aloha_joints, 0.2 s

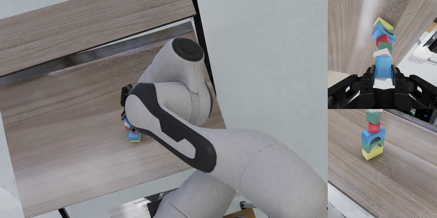R joints 34 -41 -47 -168 -1 126 23, 270 61 197, -16 48 -86, -94 -34 -1, 27. Camera 46 40 1364, 19 -6 -98, -29 -96 0
[0.593, -0.710, -0.820, -2.936, -0.011, 2.201, 0.406, 0.32]

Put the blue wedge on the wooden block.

[0.599, -0.694, -0.817, -2.931, -0.007, 2.195, 0.394, 0.00]
